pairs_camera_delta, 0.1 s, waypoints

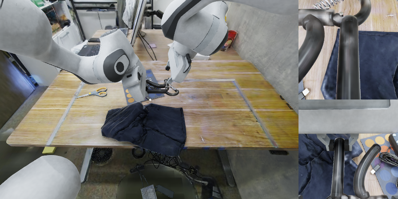R 83 -109 593, -41 62 67, 1 -73 68, 77. L -15 -39 642, 41 63 66, 0 73 -69, 21. Camera 616, -2 -69 -73

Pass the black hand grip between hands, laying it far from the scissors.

R: position x=-17 y=+32 z=+36 rotation rx=-0.3 ry=+0.1 rz=-0.2 grip=+1 | L: position x=-1 y=+0 z=+0 rotation rx=-0.2 ry=+0.2 rz=+0.0 grip=-21
